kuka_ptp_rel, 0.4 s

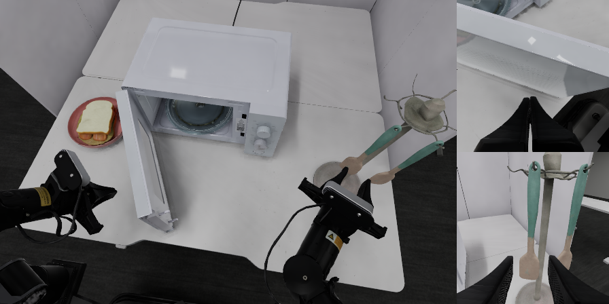R joints 31 57 -26 81 -60 -63, 300 -349 310, 88 -45 -14, -45 -89 2, 39. L joints -30 58 -43 -12 47 20, 210 159 239, 43 -38 -82, -66 -75 0, 0. Camera 98 -129 783, 42 7 -90, 16 -99 0

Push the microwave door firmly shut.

R: PTP_REL {A1 2.30, A2 -5.40, A3 2.64, A4 0.35, A5 1.30, A6 -2.27}
R: GRIP(40.3)
L: PTP_REL {A1 0.16, A2 0.12, A3 0.65, A4 -0.28, A5 -0.76, A6 0.45}
